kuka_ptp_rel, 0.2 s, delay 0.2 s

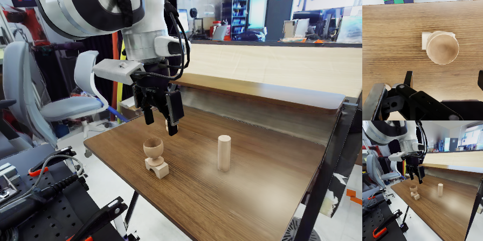R joints -15 21 10 -133 -11 155 4, 528 -36 113, 2 -2 -100, 0 100 -2, 88. Camera 286 -385 334, 60 67 -43, 72 -69 -7

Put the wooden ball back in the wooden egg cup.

PTP_REL {A1 1.20, A2 2.42, A3 -0.03, A4 4.07, A5 0.00, A6 -1.76, A7 0.63}
GRIP(87.8)
